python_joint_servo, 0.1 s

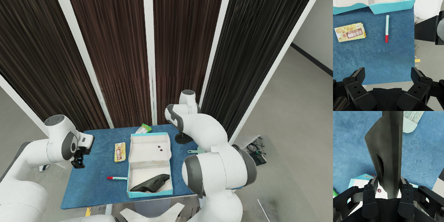R joints 15 7 -10 -117 3 119 25, 547 -196 249, -9 3 -100, -92 -39 8, 40. L joints 6 -40 10 -151 6 112 57, 325 349 327, 1 0 -100, -100 1 -1, 85. Camera -72 -66 1127, 68 -2 -73, -2 -100 1
right.servo_j([0.255, 0.122, -0.177, -2.038, 0.059, 2.069, 0.438])
right.gripper.move(0.040)
left.servo_j([0.108, -0.698, 0.168, -2.640, 0.108, 1.954, 0.995])
left.gripper.move(0.085)

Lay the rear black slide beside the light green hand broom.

right.servo_j([0.201, 0.186, -0.203, -1.970, 0.098, 2.127, 0.328])
right.gripper.move(0.000)
